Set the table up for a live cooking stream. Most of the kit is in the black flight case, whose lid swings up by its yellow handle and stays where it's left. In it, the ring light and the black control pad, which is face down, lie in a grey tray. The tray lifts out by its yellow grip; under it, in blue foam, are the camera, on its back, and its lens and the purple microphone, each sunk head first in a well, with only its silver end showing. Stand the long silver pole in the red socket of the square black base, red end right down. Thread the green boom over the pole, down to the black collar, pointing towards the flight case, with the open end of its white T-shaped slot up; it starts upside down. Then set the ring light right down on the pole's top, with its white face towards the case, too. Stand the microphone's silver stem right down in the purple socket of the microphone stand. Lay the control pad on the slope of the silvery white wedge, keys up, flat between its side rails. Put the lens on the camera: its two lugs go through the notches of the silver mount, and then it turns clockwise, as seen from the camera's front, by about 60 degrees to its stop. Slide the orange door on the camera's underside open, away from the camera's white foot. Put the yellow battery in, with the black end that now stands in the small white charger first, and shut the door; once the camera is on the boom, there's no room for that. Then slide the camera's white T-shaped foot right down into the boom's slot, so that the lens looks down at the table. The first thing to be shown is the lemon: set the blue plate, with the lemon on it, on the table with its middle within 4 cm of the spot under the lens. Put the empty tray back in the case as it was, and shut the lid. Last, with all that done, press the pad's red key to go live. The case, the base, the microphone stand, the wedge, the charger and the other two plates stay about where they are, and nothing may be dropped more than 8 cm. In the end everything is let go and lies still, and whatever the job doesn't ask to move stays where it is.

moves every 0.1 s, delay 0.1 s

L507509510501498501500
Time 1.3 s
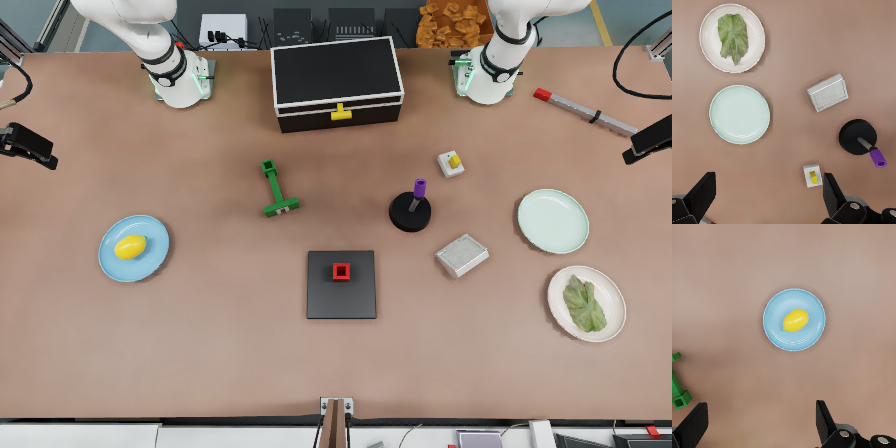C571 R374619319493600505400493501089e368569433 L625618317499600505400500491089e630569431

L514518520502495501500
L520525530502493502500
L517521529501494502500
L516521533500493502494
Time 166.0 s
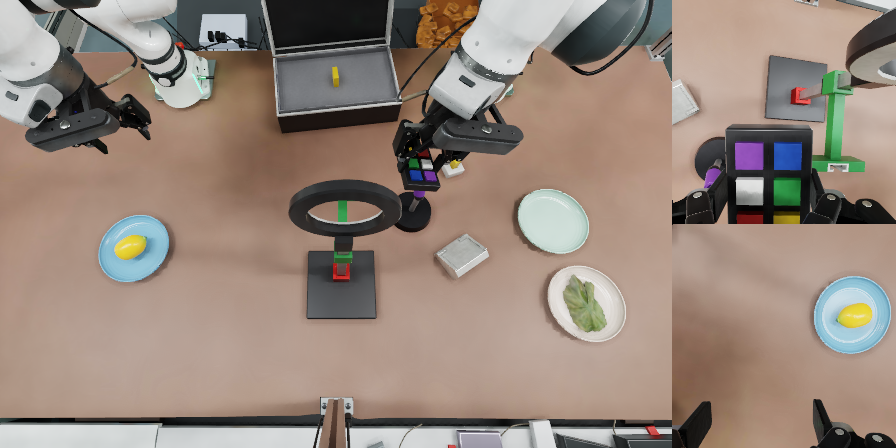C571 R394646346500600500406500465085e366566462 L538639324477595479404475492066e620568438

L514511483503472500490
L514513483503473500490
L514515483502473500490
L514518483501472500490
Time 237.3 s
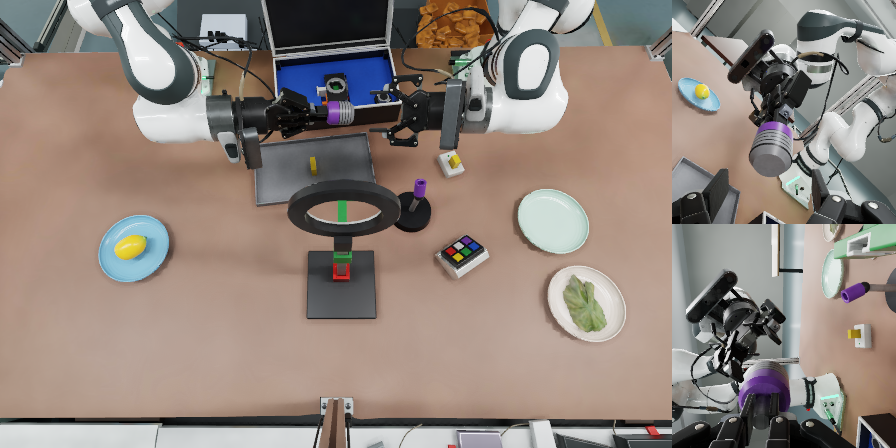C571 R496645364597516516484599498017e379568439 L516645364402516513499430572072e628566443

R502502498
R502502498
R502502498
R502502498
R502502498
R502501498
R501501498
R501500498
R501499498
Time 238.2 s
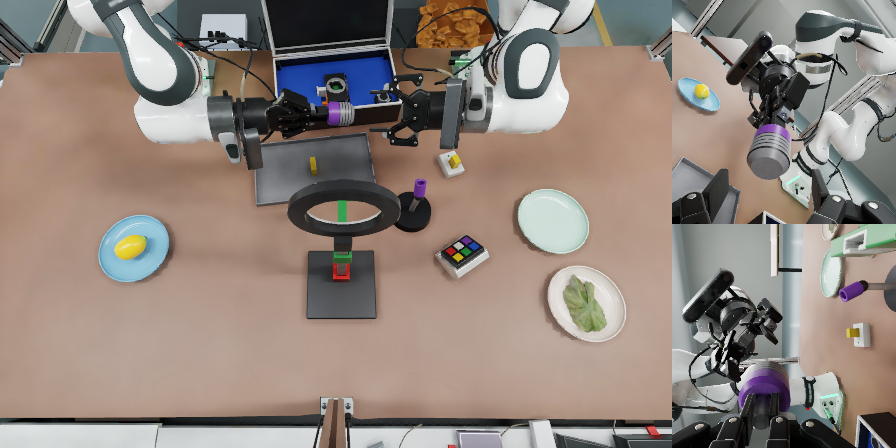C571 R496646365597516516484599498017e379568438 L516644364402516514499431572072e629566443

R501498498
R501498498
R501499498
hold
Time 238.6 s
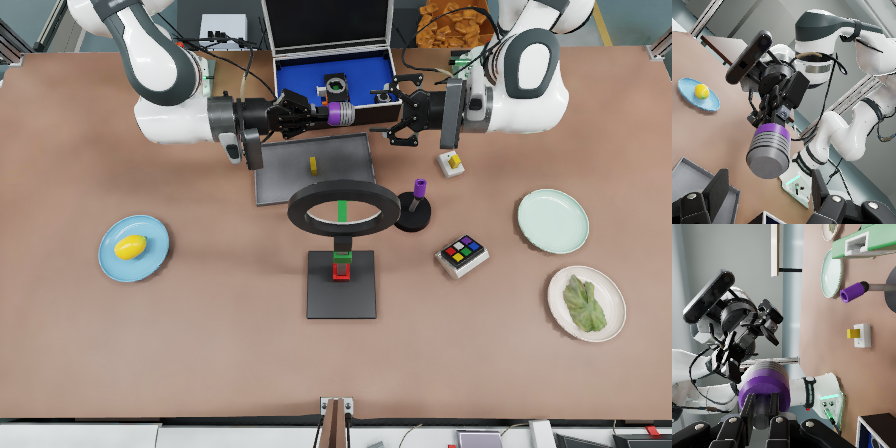C571 R497645364597516516484599498017e379569438 L516644364402516514499431572072e629566443

hold
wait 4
L487503499500504500500
L476506498500507501500
L469507496500509501500
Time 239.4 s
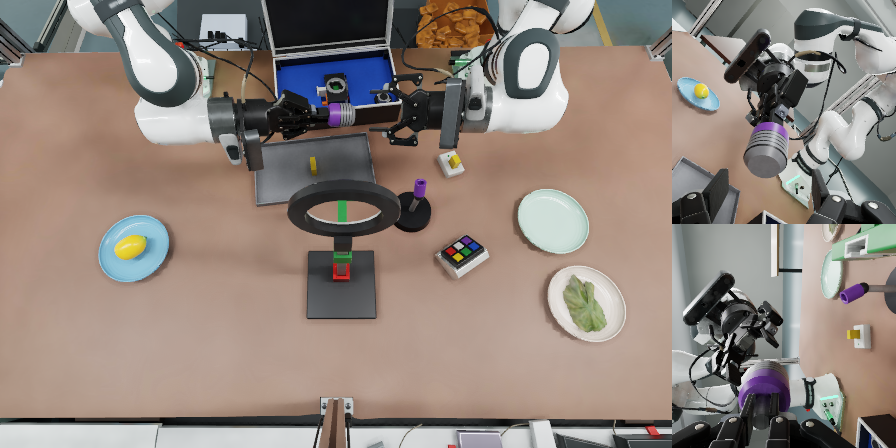C571 R497645364597516516484599498017e379569438 L516644364402516514499431572072e628566442

L470509492500508501500
L471512491500506501500
L474511493500504501500
L476508495500503501500
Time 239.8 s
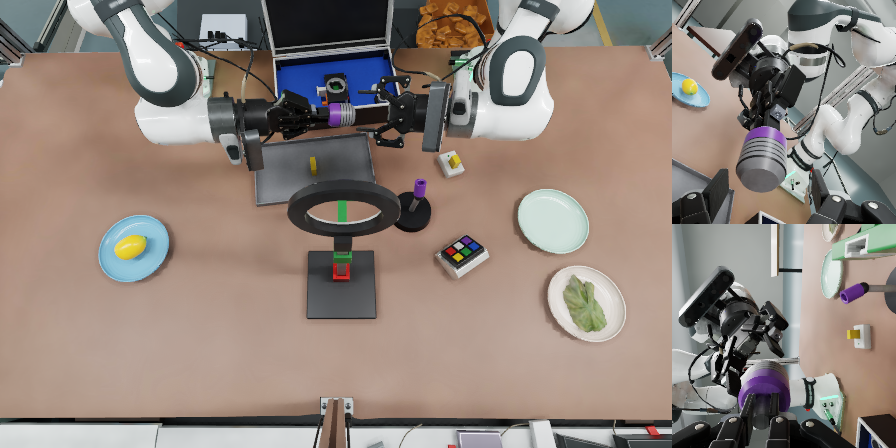C571 R497645364597516516484599498017e379569438 L509646365403516520503431572072e623567439

L478504496
L480502495
L484501493501500503500
L485502492501499503500
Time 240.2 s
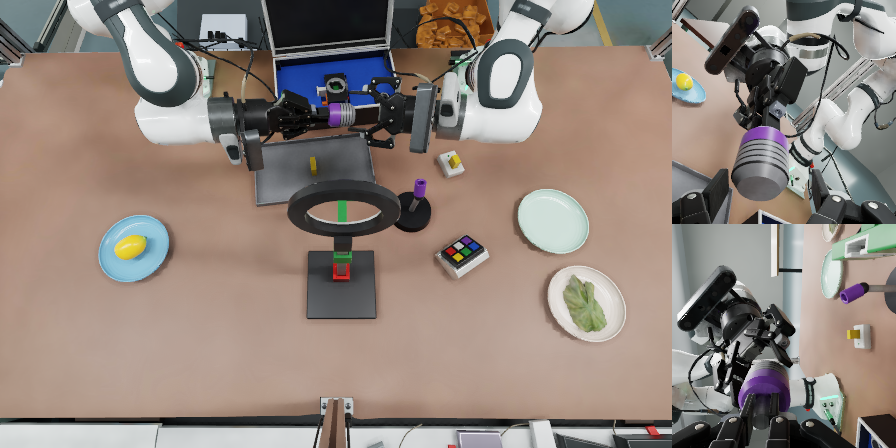C571 R497645364597516516484599498017e379569438 L505647366404517523505431573072e620568437

L484503491501499503500
L482503492
L483503492
L485504491
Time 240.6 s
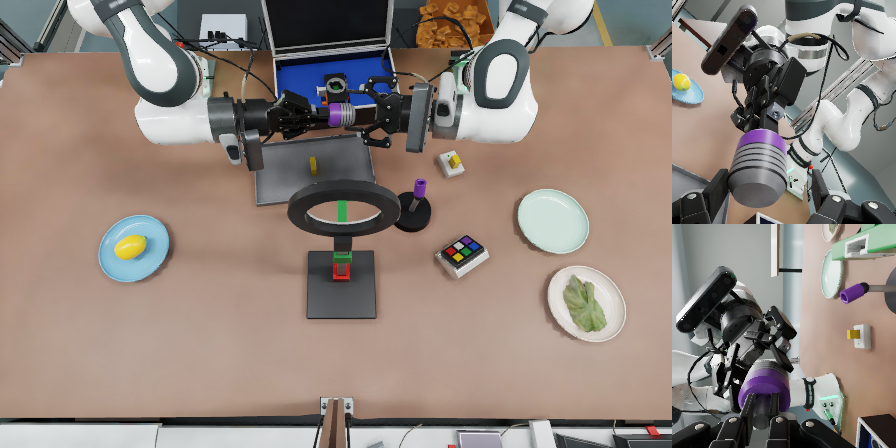C571 R497645364597516516484599498017e379569438 L504647367404517523505431572072e619568437

L487504490
L489503490
L490503490
L490503490
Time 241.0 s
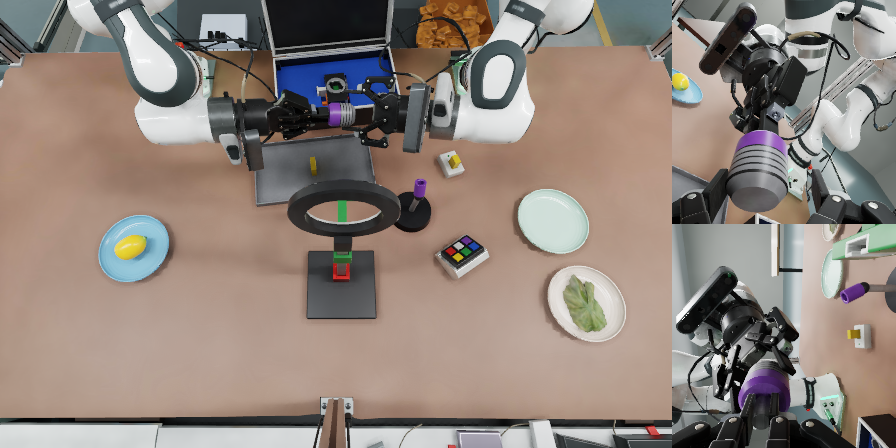C571 R497645364597516516484599498017e379569438 L502647367404516523506431572072e618568437

L491504492
L493503495
L496501497
L500499500
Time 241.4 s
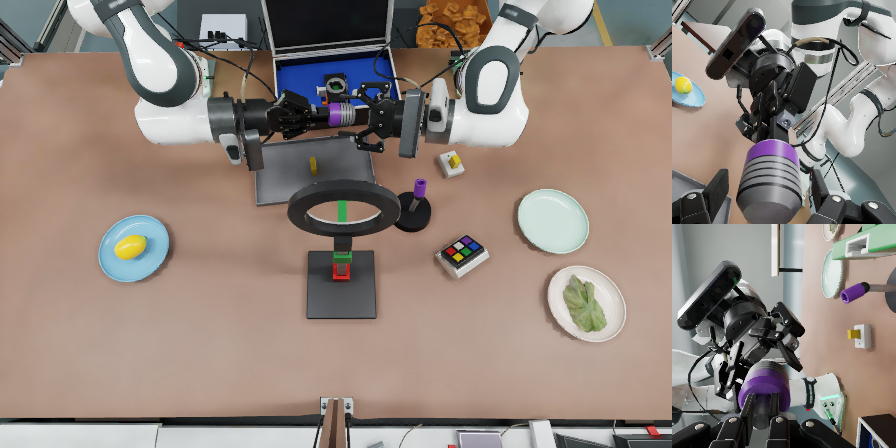C571 R497645364597516516484599498017e379569438 L500648364404515522505431572072e615569435

L502497501
L503497501
L503497501
L503497501
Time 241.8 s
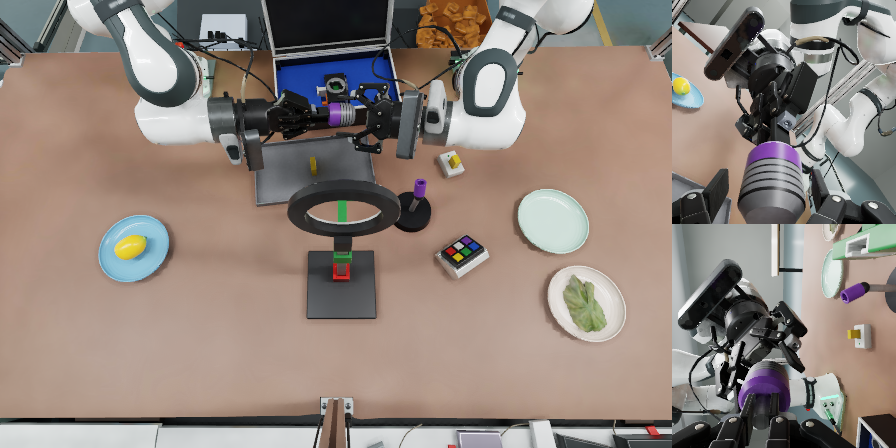C571 R497645364597516516484599498017e379569438 L499648364404515522506431572072e614569434

L504498500
L503498500
L503498501
L502498501
L502498502
L502498502
L502499502
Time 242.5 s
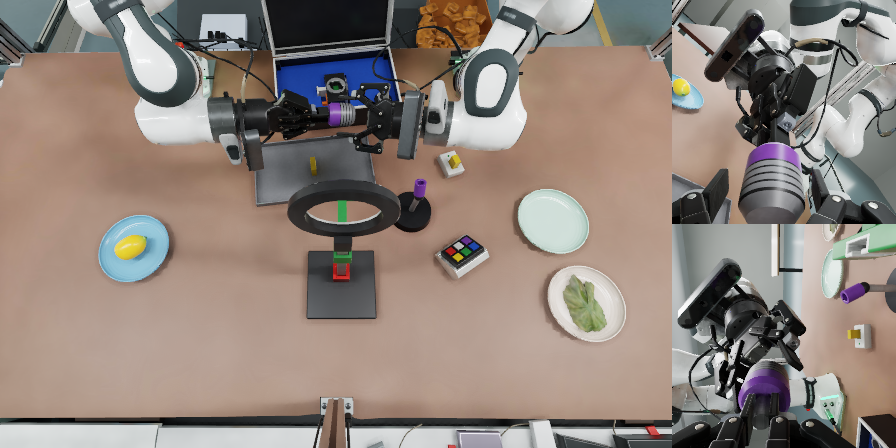C571 R497645364597516516484599498017e379569438 L499648364404515522506431572072e615569434

L502500502
L502501502
L502501502
hold
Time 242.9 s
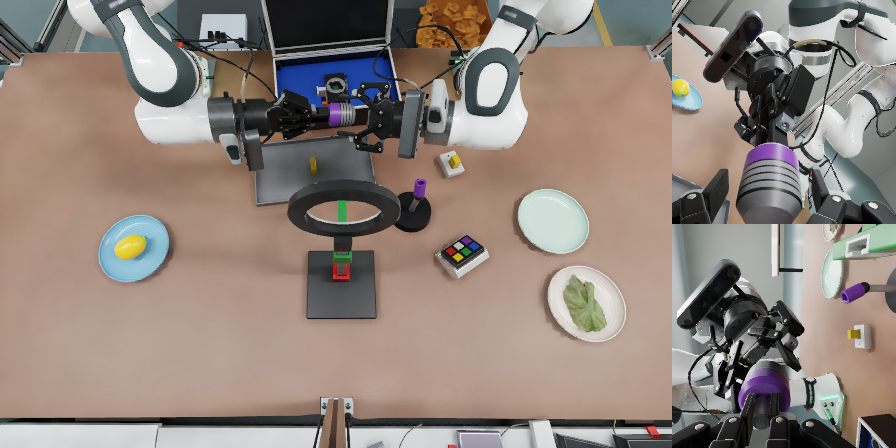C571 R497645364597516516484599498017e379569438 L500648364404514522506431572072e615569435

hold
hold
hold
hold
L499501500500500499460
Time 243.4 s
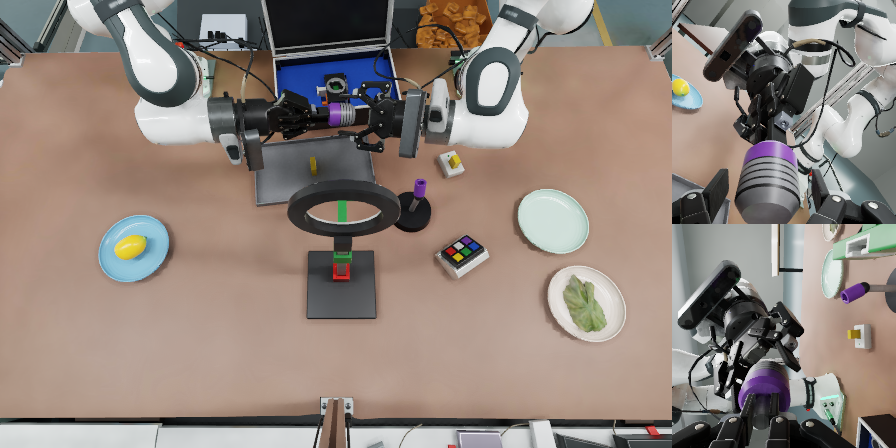C571 R497645364597516516484599498017e379569438 L500648365404514522506431572072e615569435

L499501500500500499460
L499501500500500499460
L499501500500500499460
L499501500500500499460
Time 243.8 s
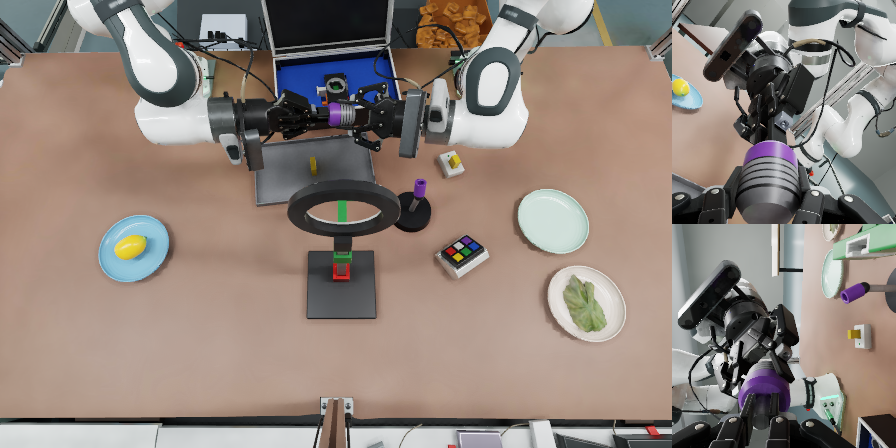C571 R497645364597516516484599498017e379569438 L500648365404514522506431572049e615569435

L499501500500500499460
L499501500500500499460
hold
hold
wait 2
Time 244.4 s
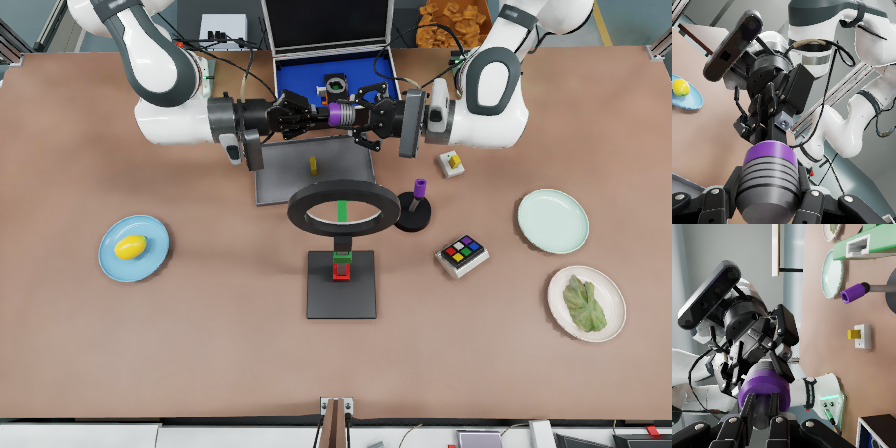C571 R497645364597516516484599498017e379569438 L500648365403514522506431572049e615569435

hold
hold
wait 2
R500500501500500500518
R500500501500500500518
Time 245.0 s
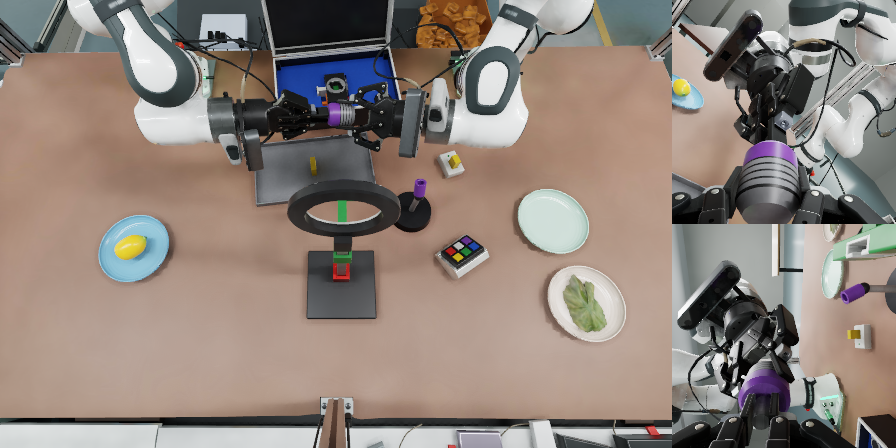C571 R497645364597516516484599497017e379569438 L500648365404515522506431572049e615569435

R500500501500500500518
R500500501500500500509
L501497498
L501497498
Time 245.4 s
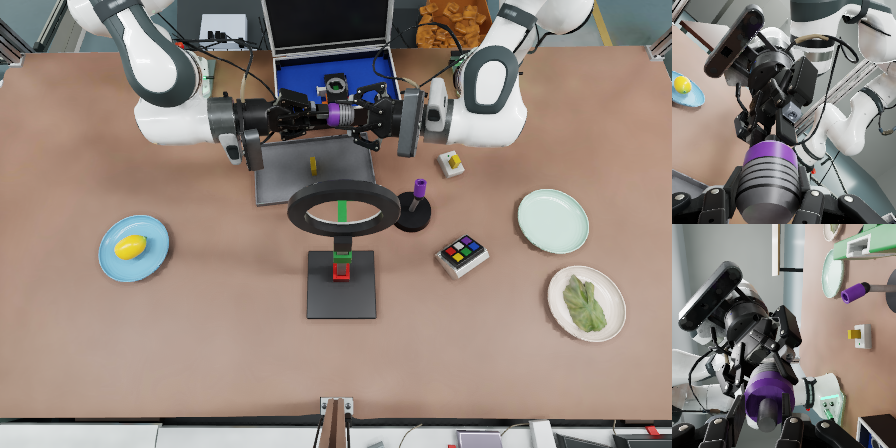C571 R497645364597516516484599497035e379569438 L500648365404516522505431572049e615569435

L501497498
L501497498
L501497498
L501497498
L501498499
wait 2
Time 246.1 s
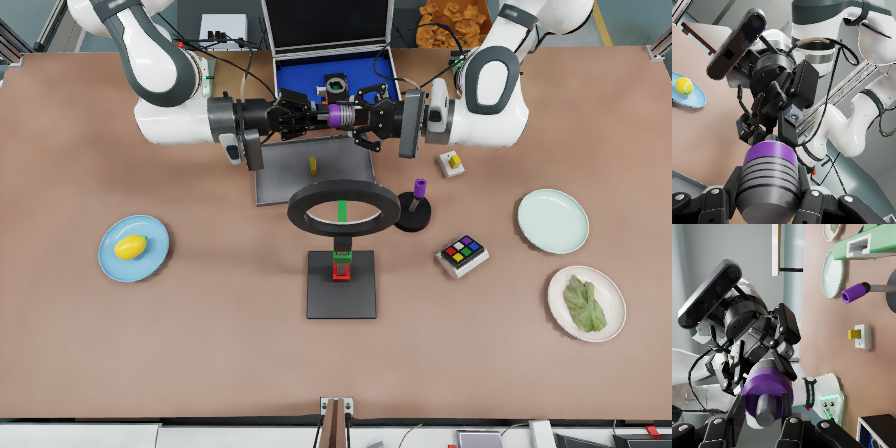C571 R497645364597516516484599497035e379569438 L500648364404516522505431572049e615569435

hold
hold
hold
hold
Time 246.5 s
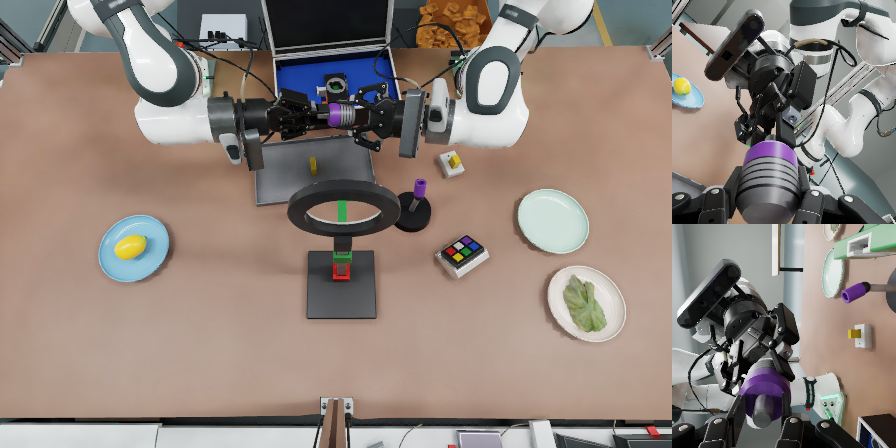C571 R497645364597516516484599497035e379569438 L500648364404515522506431572049e616569435

hold
R485498497 L505500499
R470495494 L511499498
R464494493 L514499497
R455491491 L518499497500499498490
R452491492 L520500498500498496490
R457492494 L518499501500498495490
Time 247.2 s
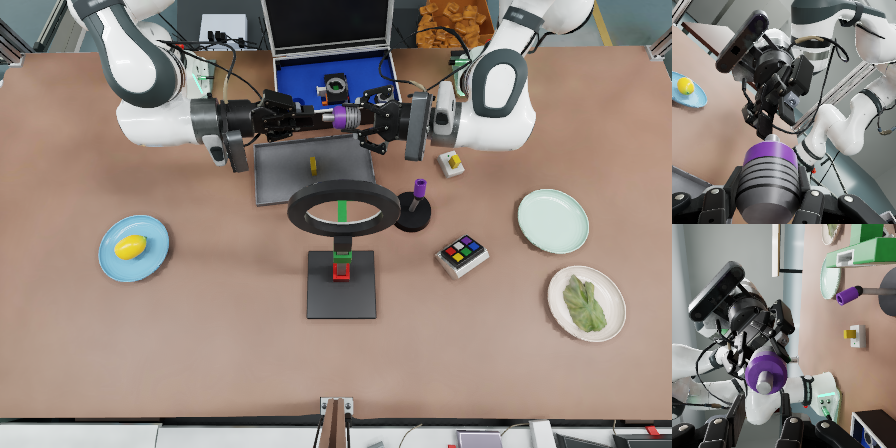C571 R486644362597516516484599496035e375568440 L504648362404517522505431572049e617569435

R470494497 L520503502499496488490
R484496499 L523507502499494481490
R493498501 L525508502498492477490
R497500501 L525507504498492476490
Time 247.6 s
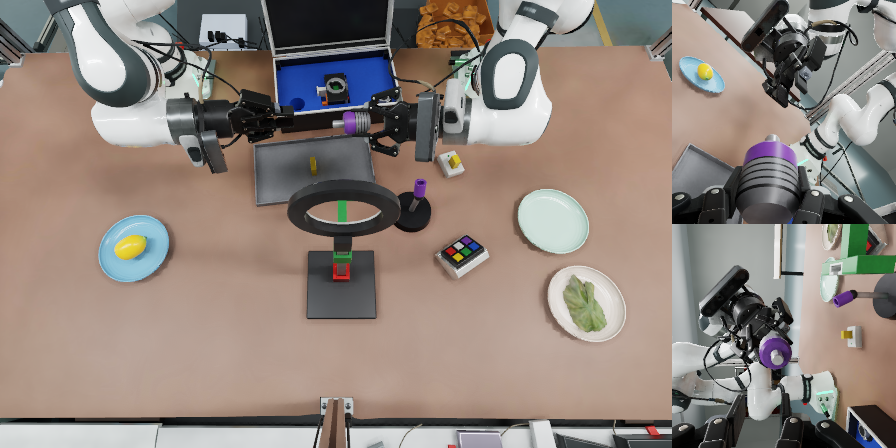C571 R479642361598516515485599496035e373567442 L511651360407532519491431572049e621568438

R498500500 L524507505498492476490
R498500500 L524509505498492475490
R498499499 L523511504497492475490
R498499498 L523511503497492476490
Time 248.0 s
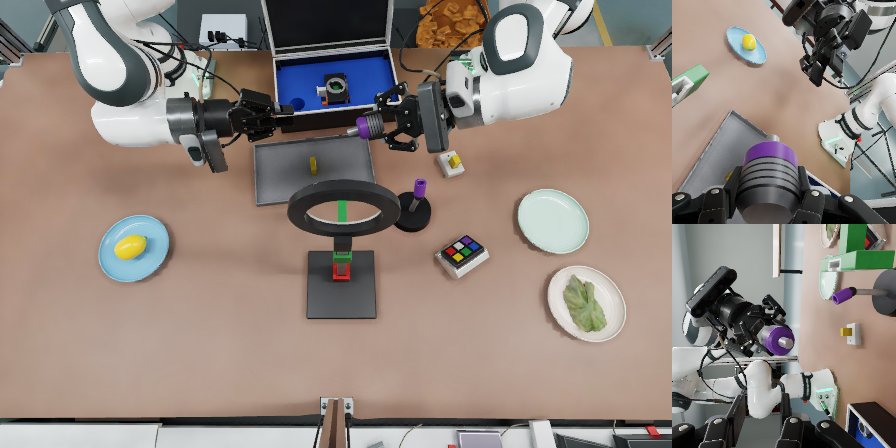C571 R479643362597516516484599497035e373567443 L517654360417554514471436571049e627566444

R498499497 L523511502497492476490
R499499497 L524511501497492476490
R500499498 L524511500496492476490
R501499498 L524510499496492476490
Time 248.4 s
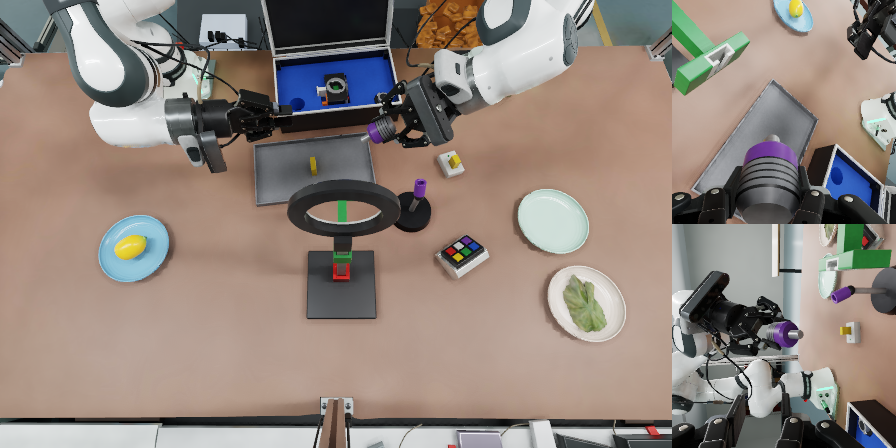C571 R478643361597516516484599498035e372567443 L525658360434575508450449570049e630566448

R501499499 L524510499496492477490
R501499499 L523509498496492477490
L522508497496493477490
L521507498497494477490
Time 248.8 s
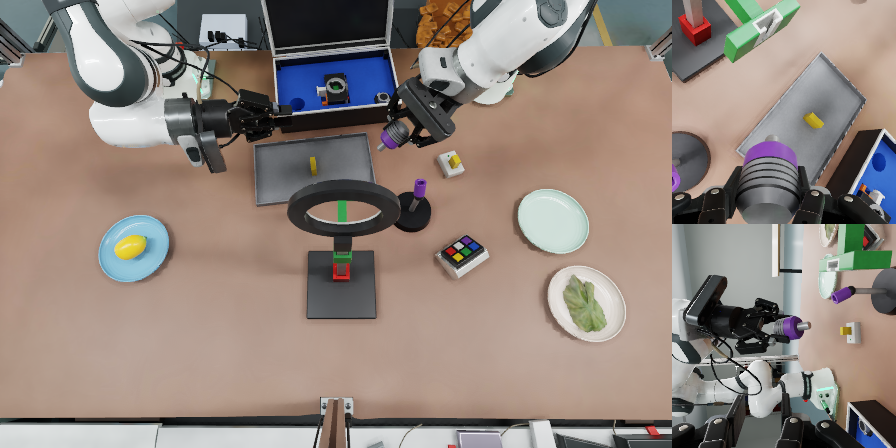C571 R478642361597516516484599497035e372567443 L534663359460592500431470565049e630565450

L520506498498494476490
L519506497499494476490
L518508495499494476490
L516511493499494475490
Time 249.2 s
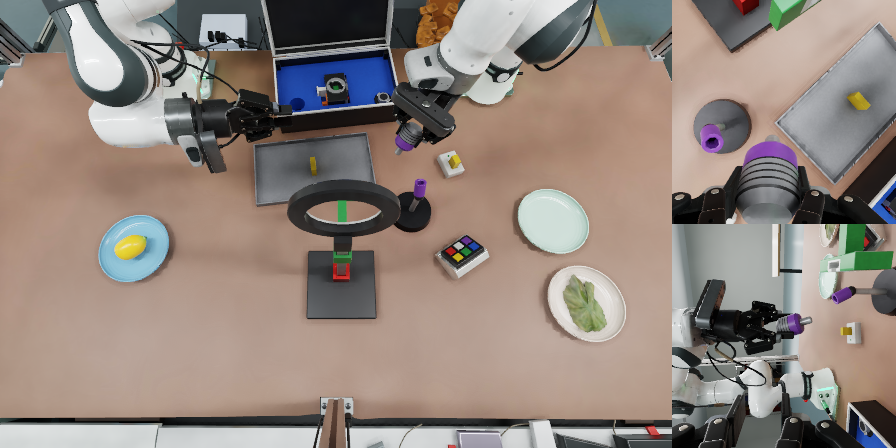C571 R478642361597516516484599497035e372567443 L542665359482598497421488561049e628565451

L514513493499495475490
L513513493500495475490
L511514492500495476490
L511514491500495477490
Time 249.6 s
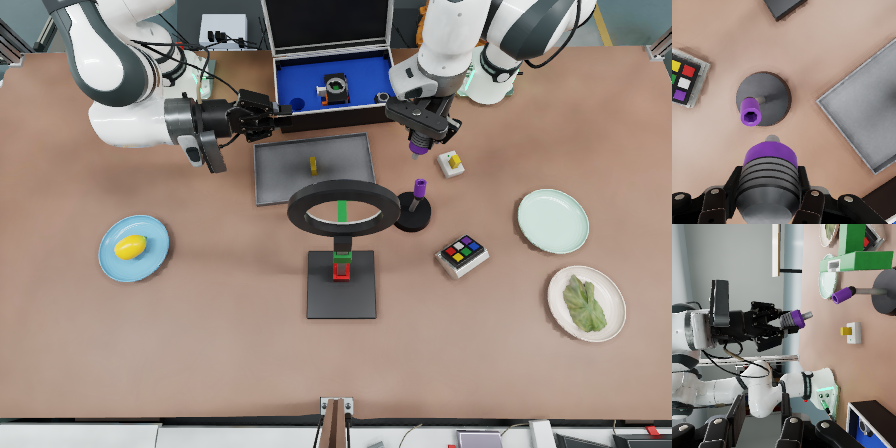C571 R478642361597516516484599497035e372567443 L552668359513599495417513554049e622566446

L505518489500497483490
L499520489500499490490
L495519490500501494490
L495516493500501496490
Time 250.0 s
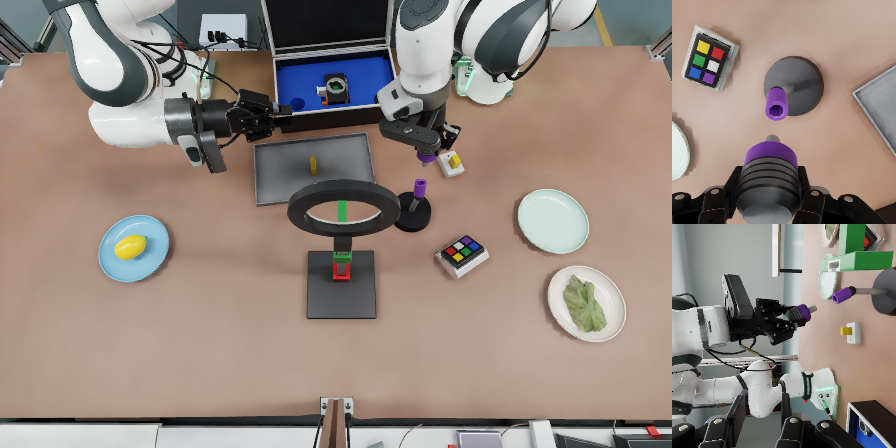C571 R478642361597516516484599497035e372567443 L555673356527596496417525550049e617567441

L494513494
L493510494
L493510494
L493510493500502499490
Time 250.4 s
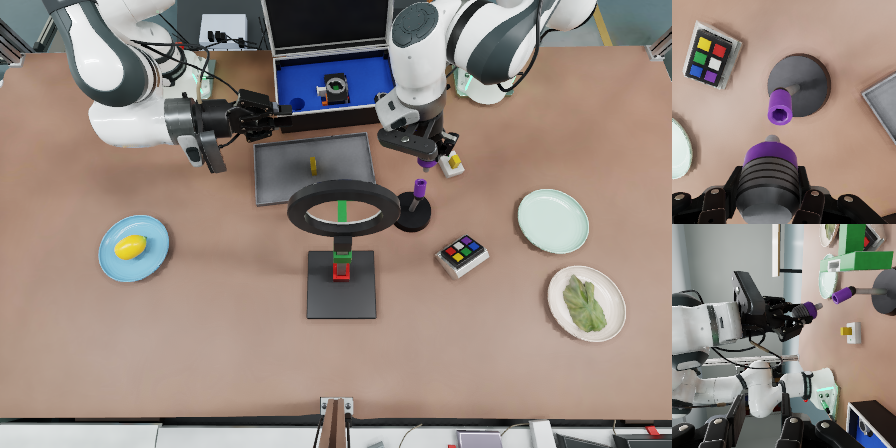C571 R478642361597516516484599497035e372567443 L556676355530595496418528550049e615568439

L492512493
L491510493
L490508494
L489506495
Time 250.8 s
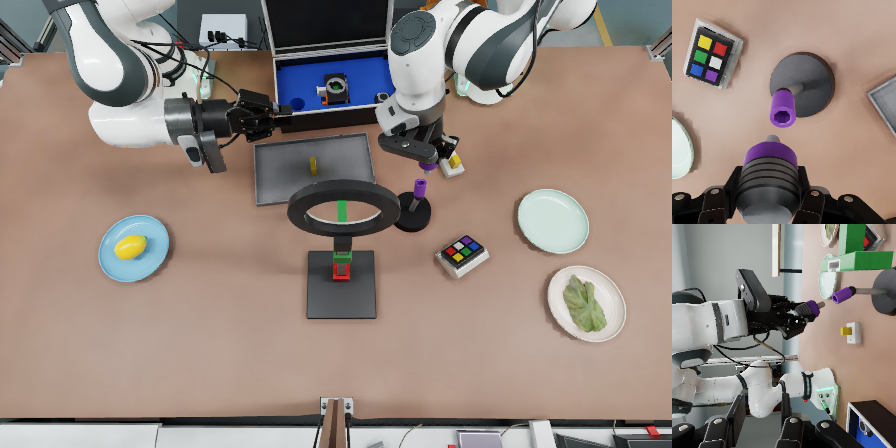C571 R478642361597516516484599497035e372567443 L557678354531595497418529550049e614569437

L489504496
L489504496
L490504497
L492503499
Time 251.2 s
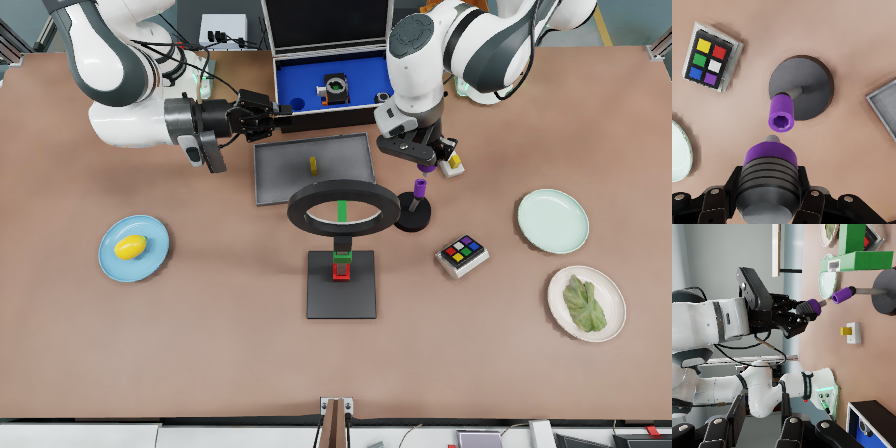C571 R478642361597516516484599497035e372567443 L556679353531595496418528550049e613569437

L495502500
L498501500
L500499500
hold
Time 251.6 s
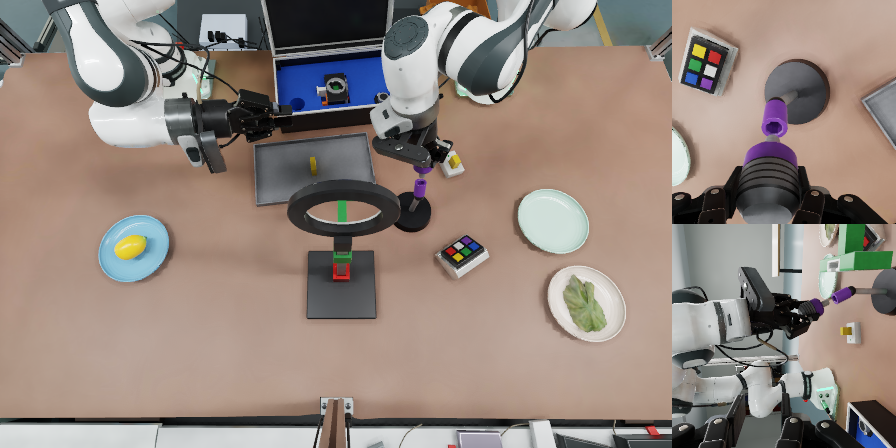C571 R478642361597516516484599498035e372567442 L554680353531595496419528551049e612570436

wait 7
L501502500
L501505499
L501508498500501500490
L501511497
L501513496
L501513496
L501511497
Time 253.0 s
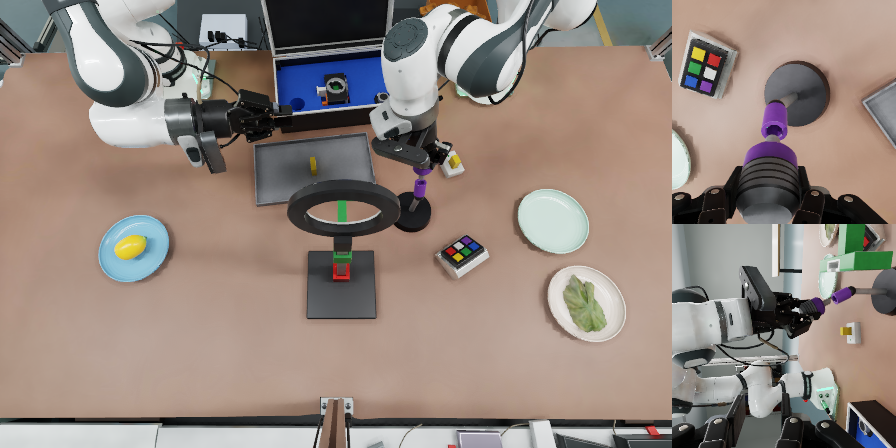C571 R478642361597516516484599497035e373567442 L554681352531595495419528552049e612570435

L501508498
L501506499
L501505499
L501505500
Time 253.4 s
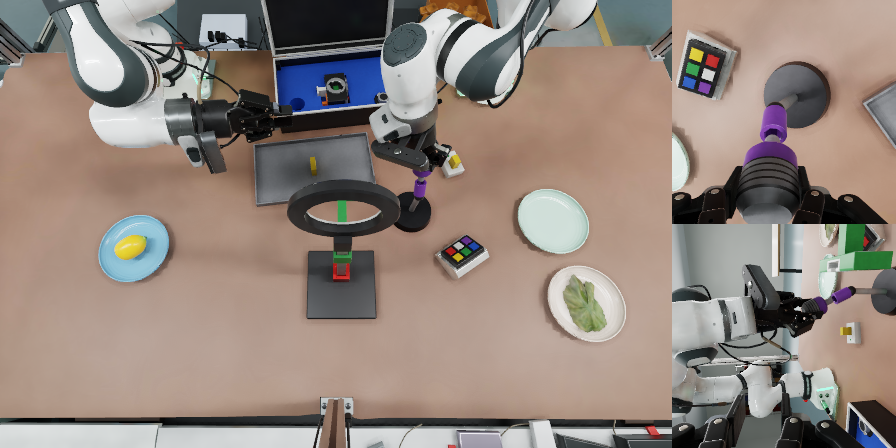C571 R478642361597516516484599497035e373567442 L554682351531595495419528552049e611570434

L501504500
L501503500
hold
hold
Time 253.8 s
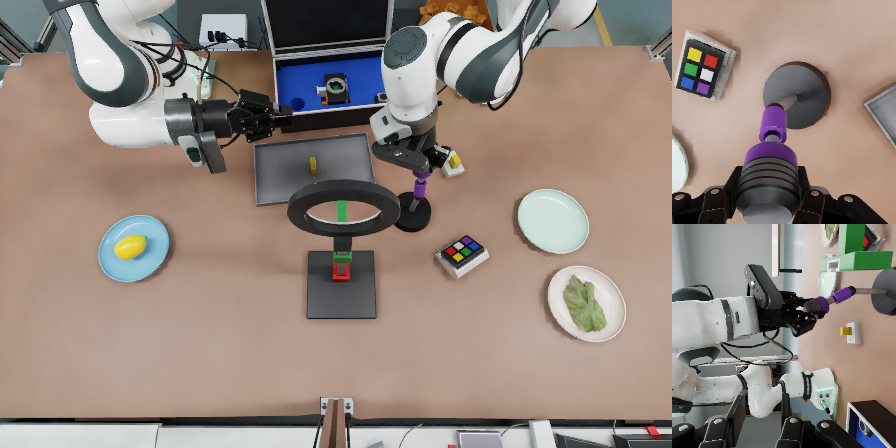C571 R478642361597516516484599497035e373567442 L555683351530595495419528552049e611570434

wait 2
L500501500
L500503499
L500505498
L500506497
L500507497
L500507497
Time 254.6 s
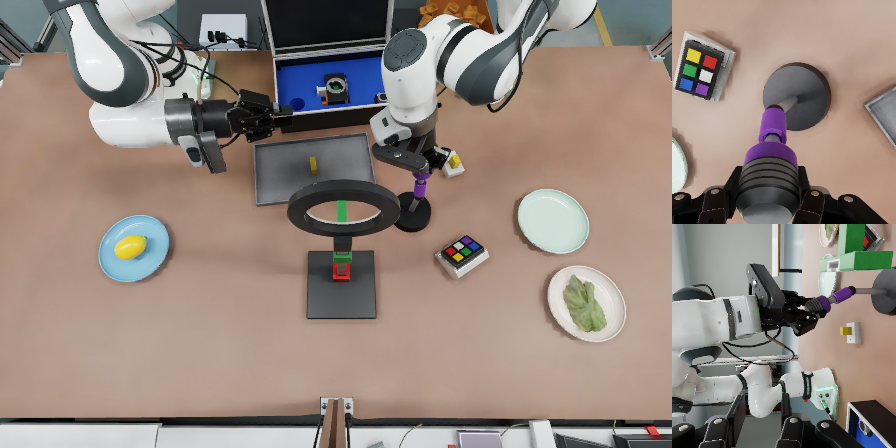C571 R478642361597516516484599497035e373567442 L555684351530595495419528552048e611570434

L500505498
L500503498
hold
hold
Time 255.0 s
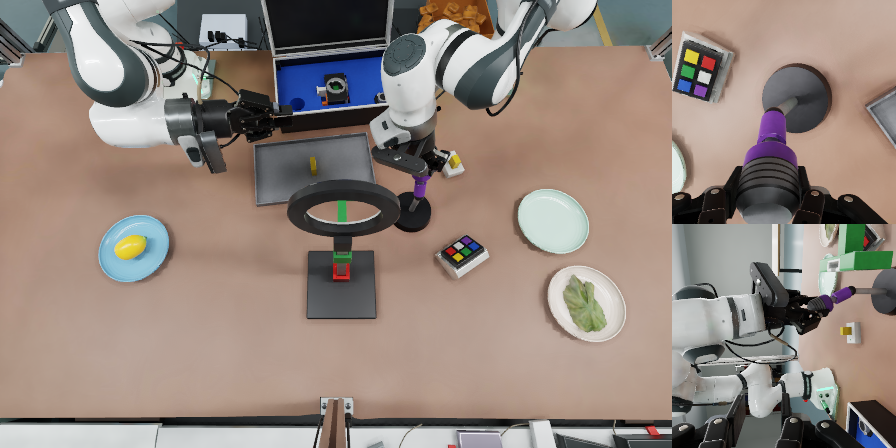C571 R478642361597516516484599497035e373567442 L555686350530595495419528552048e610571433

hold
L500503498
L501506497
L501509496
L501510495
L501511496
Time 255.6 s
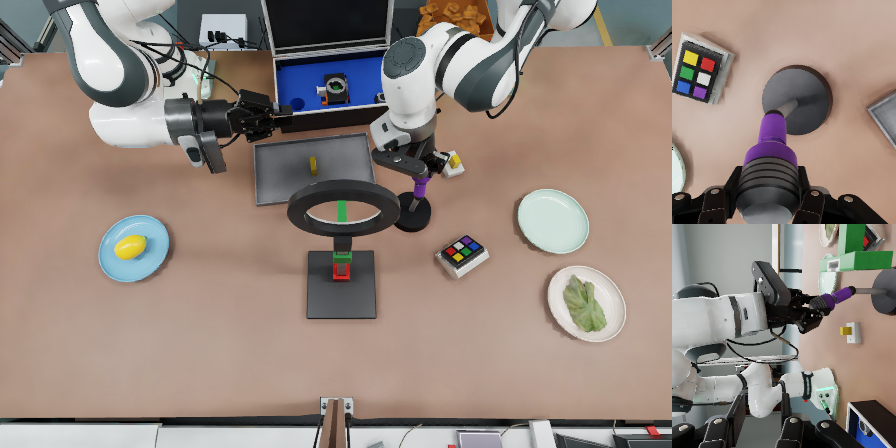C571 R478642361597516516484599497035e373567442 L555688349530595495419528552048e609571432

L501510496
L501506497
L500503498
L500502499
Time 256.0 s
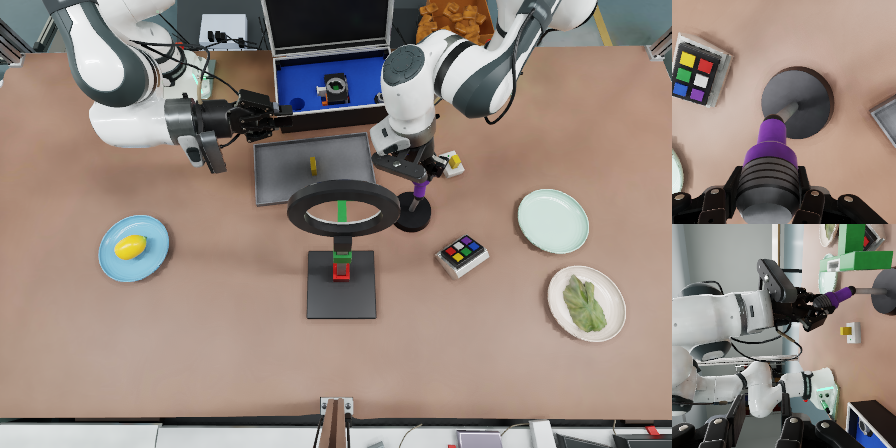C571 R478642361597516516484599497035e373567442 L555690349530595495419528552049e609572431

L500502499
L500502499
L500502499
L500502499
L500502499
L500502499
L500502499
L500502499
L500502499
L500502499
L500502499500501500521
L500502499500501500521
L500502499500501500521
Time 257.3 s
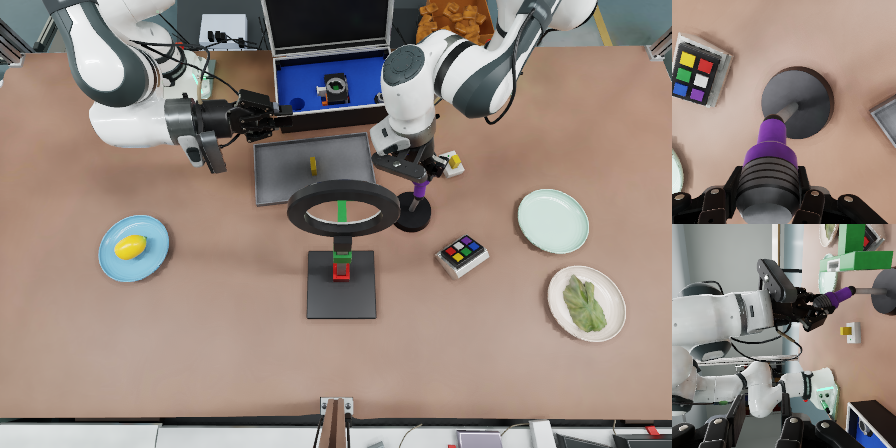C571 R478642361597516516484599497035e373567442 L555690348530595495419528552054e608572431

L500502500500500500516
L500499502
L499495503
L498494503
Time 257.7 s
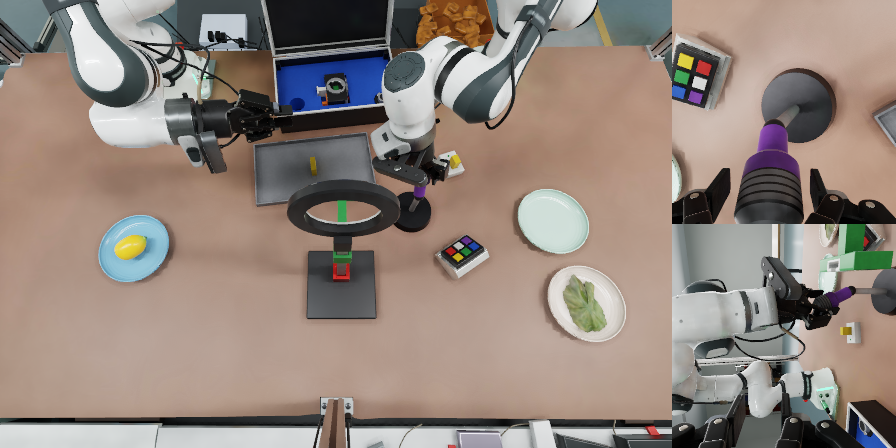C571 R478642361597516516484599497035e373567442 L555692348530595495419528552069e608572430

L499494503
L500494502
L501494502
L501495502
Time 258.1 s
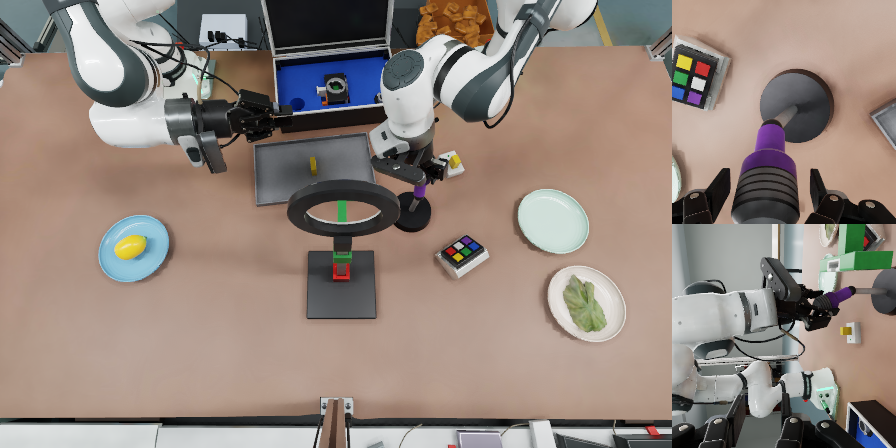C571 R478642361597516516484599497035e373567442 L555691348530595495420528552069e608572430

L502497502
L502499503
L502500503
L501501503
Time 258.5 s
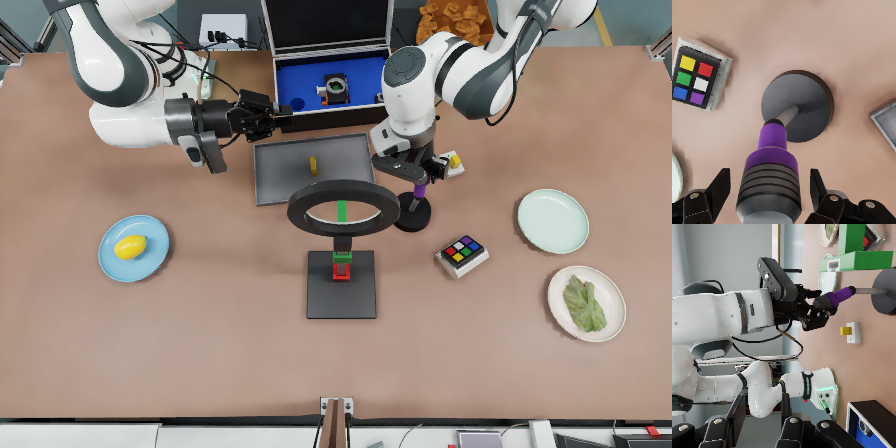C571 R478642361597516516484599497035e373567442 L555690348530595495419528552069e608572431

L501501502
hold
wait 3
R508508509497498505500 L497490501
R516517519495495509500 L494480501
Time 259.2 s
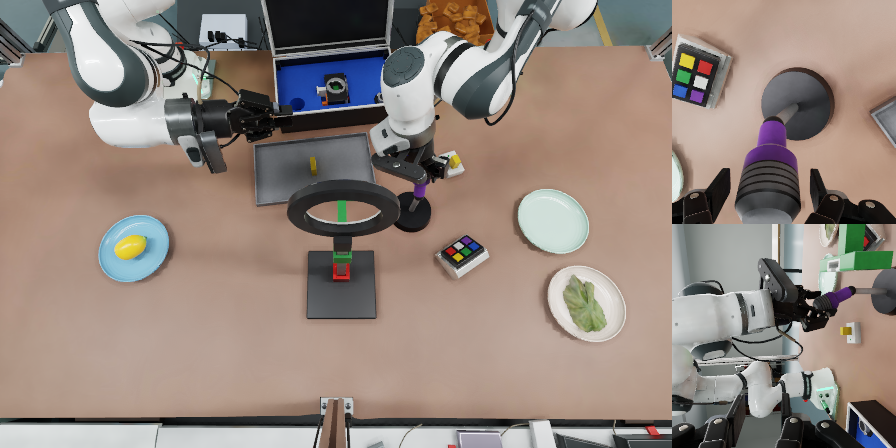C571 R479643361597516516484599497035e373567443 L555690348531595495420528552069e609572431

R521522525493494512500 L491472501
R525525530491493514500 L488466500
R525525532490493516500 L487464500
R522523530491493515500 L487467501
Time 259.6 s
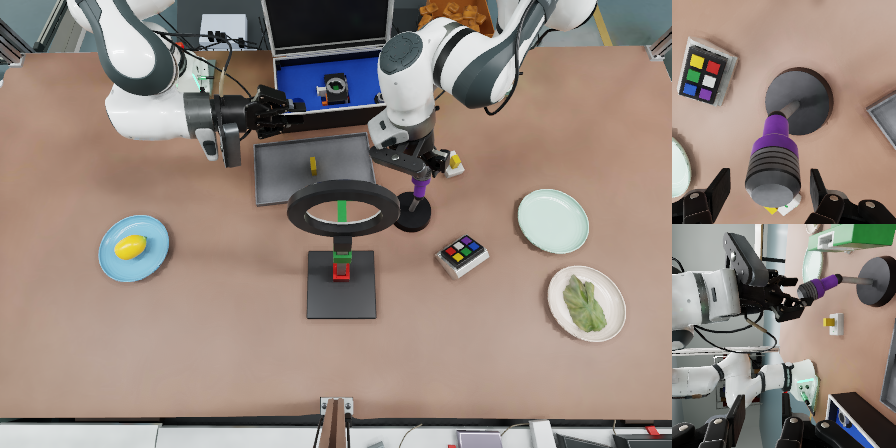C571 R486650369593530521472595488035e375567443 L553681349532595494420530552069e610571433

R521522530491494515505 L489478501
R520522529491494516505 L491489501
R519522527492495515500 L493498501502500502500
R520522528492494515500 L494501501503500502500
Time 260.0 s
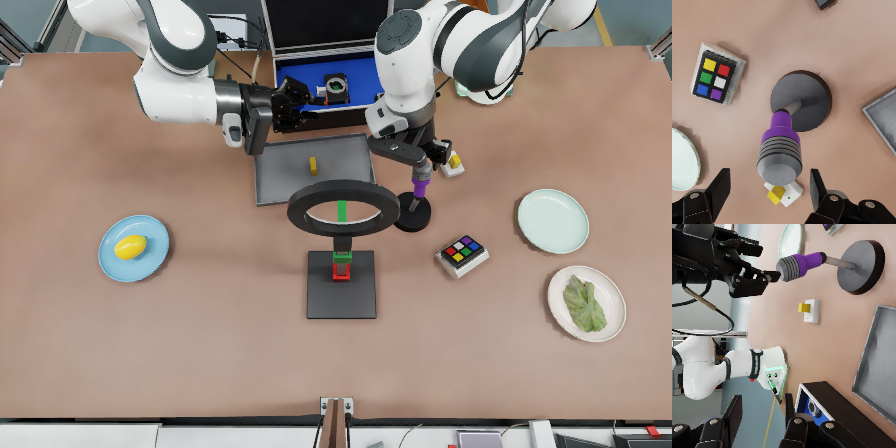C571 R493657378586544524461589478040e377567445 L552675349532595493420531552069e610570435

R521523529492494515500 L494502501503500502500
R520523526492495515500 L495501500
R522525526492495515500 L496501499
R523527526492494516500 L497501498
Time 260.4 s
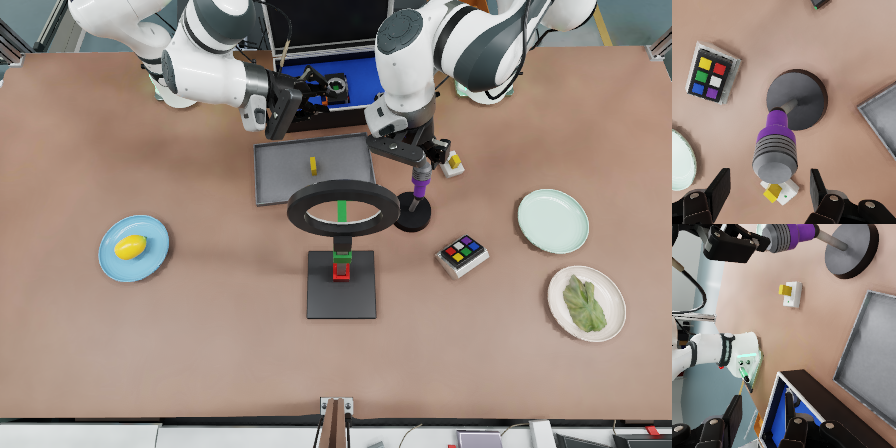C571 R500664387577558526450580467040e379567446 L551675350530595494420529552069e610570435

R522526524493495515500 L498502497
R524527524492495515500 L499502497
R525527524492495515500 L500502497
R524526523492495514500 L501501498
